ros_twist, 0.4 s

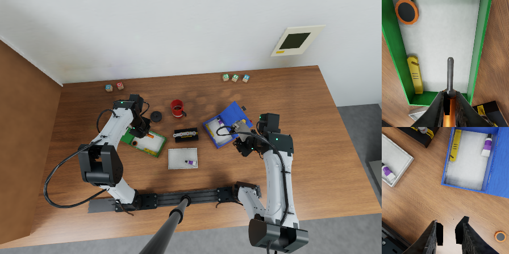R 219 -240 206, 28 29 -91, 57 -82 -9, 26. L 329 193 96, -11 -6 -99, 87 -49 -7, 14. Camera 55 -27 896, 34 -2 -94, -8 -100 -1

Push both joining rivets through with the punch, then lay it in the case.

right_twist: {linear: {x: 0.008, y: 0.114, z: -0.010}, angular: {x: 0.16, y: -0.21, z: 0.33}}
right_gripper: {position: 0.029}
left_twist: {linear: {x: -0.052, y: -0.136, z: 0.020}, angular: {x: -0.35, y: 0.21, z: -0.02}}
left_gripper: {position: 0.007}
